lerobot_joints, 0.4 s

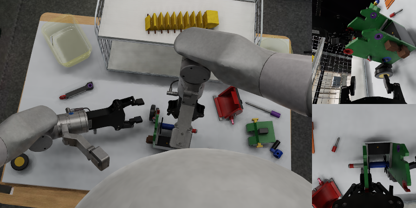R joints 79 5 -122 -62 2 -30 57, 367 -7 108, -22 1 -98, 5 100 0, 6. L joints -36 39 95 -51 34 -43 39, 384 116 81, 38 -89 -25, -49 4 -87, 56. Camera 96 34 1021, 32 4 -95, 11 -99 0
{"right_j1.pos": 79.4, "right_j2.pos": 4.9, "right_j3.pos": -122.4, "right_j4.pos": -62.5, "right_j5.pos": 1.5, "right_j6.pos": -30.0, "right_j7.pos": 56.8, "right_grip.pos": 8, "left_j1.pos": -36.1, "left_j2.pos": 38.9, "left_j3.pos": 95.5, "left_j4.pos": -51.2, "left_j5.pos": 33.7, "left_j6.pos": -42.6, "left_j7.pos": 38.9, "left_grip.pos": 80}

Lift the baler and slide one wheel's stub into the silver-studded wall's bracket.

{"right_j1.pos": 77.5, "right_j2.pos": 4.4, "right_j3.pos": -121.5, "right_j4.pos": -60.7, "right_j5.pos": -0.1, "right_j6.pos": -30.7, "right_j7.pos": 56.9, "right_grip.pos": 0, "left_j1.pos": -36.1, "left_j2.pos": 38.9, "left_j3.pos": 95.5, "left_j4.pos": -51.2, "left_j5.pos": 33.7, "left_j6.pos": -42.7, "left_j7.pos": 38.9, "left_grip.pos": 79}
